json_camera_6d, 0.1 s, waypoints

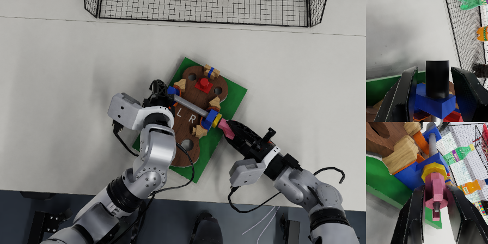R 91 12 766, -73 -62 30, 26 -65 -71, 20. L -54 -63 780, -7 -63 77, 36 -74 -57, 33. Camera 823, 0 -23 -97
{"right": {"position": [0.091, 0.012, 0.766], "rotation": [-0.635, 0.440, -0.635, 0.260, -0.653, -0.712], "gripper": 0.020}, "left": {"position": [-0.054, -0.063, 0.780], "rotation": [-0.931, -0.235, -0.278, 0.357, -0.736, -0.575], "gripper": 0.033}}

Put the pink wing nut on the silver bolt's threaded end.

{"right": {"position": [0.091, 0.012, 0.766], "rotation": [-0.642, 0.452, -0.620, 0.255, -0.636, -0.728], "gripper": 0.008}, "left": {"position": [-0.054, -0.064, 0.780], "rotation": [-0.932, -0.225, -0.286, 0.355, -0.733, -0.580], "gripper": 0.009}}
